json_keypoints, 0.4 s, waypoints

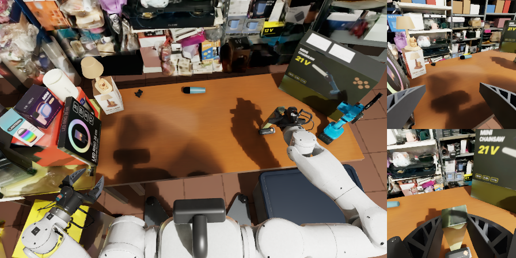R 523 -368 251, 89 -1 -45, -3 -100 -3, 26. L 254 412 251, 89 -38 -26, -39 -92 1, 90. Camera -28 1 1153, 47 1 -88, -1 -100 -2
{"right": {"points": [416.4, -366.1, 305.3, 524.0, -344.6, 251.6, 522.8, -390.4, 250.4]}, "left": {"points": [147.8, 457.3, 282.3, 233.2, 361.5, 251.5, 275.8, 462.7, 250.6]}}

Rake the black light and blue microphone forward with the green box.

{"right": {"points": [362.2, -371.7, 317.0, 465.2, -364.0, 255.0, 464.5, -384.0, 254.7]}}
